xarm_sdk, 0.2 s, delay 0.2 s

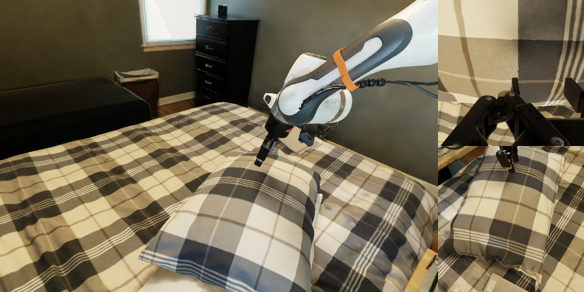R 572 27 283, 23 11 -97, -45 90 0, 55. Camera 163 559 715, 65 -56 -51, -62 -78 5
arm.set_servo_cartesian([571.6, 27.2, 283.2, -179.9, 15.1, -153.5])
arm.set_gripper_position(531)

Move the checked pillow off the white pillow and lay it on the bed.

arm.set_servo_cartesian([569.7, 26.0, 227.6, -179.9, 15.0, -153.5])
arm.set_gripper_position(529)
